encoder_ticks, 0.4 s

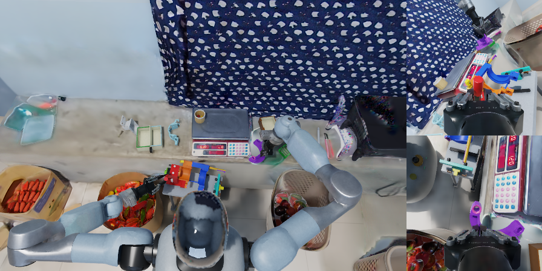R joints 43 35 -80 80 21 -13 -73, 524 -301 142, 0 17 -99, 99 13 3, 4. L joints 41 5 36 -118 -11 -30 -15, 376 196 152, 62 -74 -27, -68 -34 -65, 23. Camera -88 -12 1334, 52 2 -85, 4 -100 0
2532,2450,1138,2961,2285,1896,1214,4,2517,2100,2462,704,1923,1709,1874,23

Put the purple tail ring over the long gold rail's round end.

2500,2335,1184,3011,2422,1960,1237,0,2517,2100,2462,704,1923,1709,1874,22
